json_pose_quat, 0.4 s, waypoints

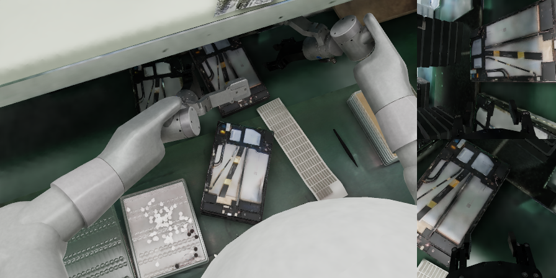R 583 -315 88, 53 34 -78, 62 -78 9, 56. L 574 -89 109, 68 -41 -61, -69 -8 -72, 56. Camera 118 51 905, 34 -13 -93, -35 -94 0
{"right": {"position": [0.583, -0.315, 0.088], "rotation": [0.073, -0.884, -0.326, -0.327], "gripper": 0.056}, "left": {"position": [0.574, -0.089, 0.109], "rotation": [0.130, -0.600, 0.666, -0.424], "gripper": 0.056}}

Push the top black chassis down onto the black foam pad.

{"done": true}
